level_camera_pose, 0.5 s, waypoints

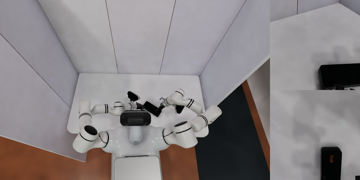R 180 1198 489, -22 96 16, -58 0 -81, 64. L 55 1247 524, 52 77 36, 73 -19 -65, 0. Camera 1336, -1 88 48, 100 1 0
R545799372478596516442500419064 L514812381552577536573481435000

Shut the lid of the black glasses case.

R544805373477596516441500419064 L510812377552577536574481435000
